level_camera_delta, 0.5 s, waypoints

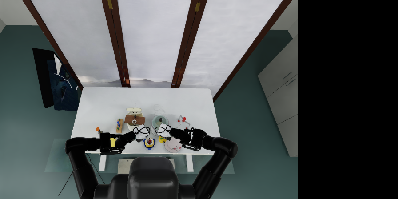R 115 1130 328, -10 93 -36, -78 16 61, 9, tips -52 133 175, -58 168 194, -58 128 143, -77 133 132, -96 140 122. L -15 1122 321, 18 96 -21, 76 0 65, 23, tips 38 116 198, 41 175 210, 43 126 150, 65 130 145, 85 133 139. Camera 1269, 1 87 49, 100 -1 0

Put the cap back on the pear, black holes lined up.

R406513492499544499491t500499500i500501500 L397453573504497502508t500501500i500499500
